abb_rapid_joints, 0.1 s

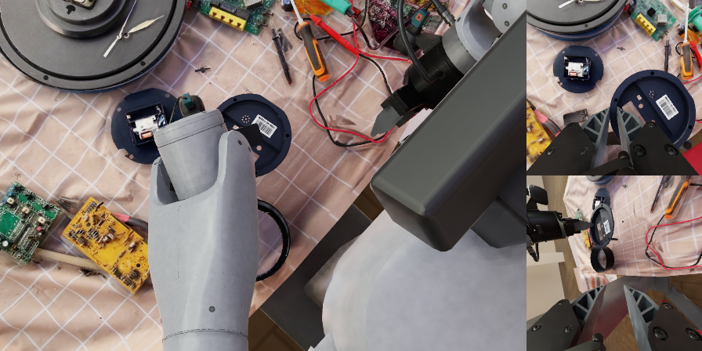R joints -133 -39 74 -106 81 35 3, 118 -149 183, 11 63 -76, -14 -75 -64, 26. L joints 89 -76 -43 -82 -43 54 28, 272 16 97, 18 -15 -97, -44 -90 5, 10. Camera 87 112 1139, 11 -11 -99, -73 -68 0
T_ROB_R: MoveAbsJ [-132.8,-38.5,73.6,-106.2,81.4,34.7,3.4], vmax, fine, tool0;
T_ROB_R: g_MoveTo 26.1;
T_ROB_L: MoveAbsJ [88.7,-75.7,-43.3,-81.9,-42.8,54.3,27.6], vmax, fine, tool0;
T_ROB_L: g_MoveTo 9.8;

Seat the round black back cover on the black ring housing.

T_ROB_R: g_MoveTo 26.3;
T_ROB_L: MoveAbsJ [91.5,-64.8,-39.3,-88.7,-41.0,50.3,19.6], vmax, fine, tool0;
T_ROB_L: g_MoveTo 0.0;
